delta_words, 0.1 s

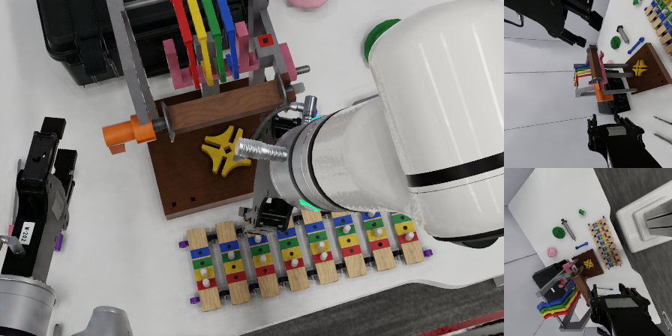R 6 547 189, -25 93 28, -15 25 -96, 60. L -181 592 230, 8 19 98, -3 98 -18, 50. Camera 822, 0 94 34, 100 0 0

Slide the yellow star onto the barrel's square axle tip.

R right 1 down 14 away 2 cw 3 tipleft 1 open 1 L left 3 down 3 near 2 tipnear 3 ccw 2 close 2
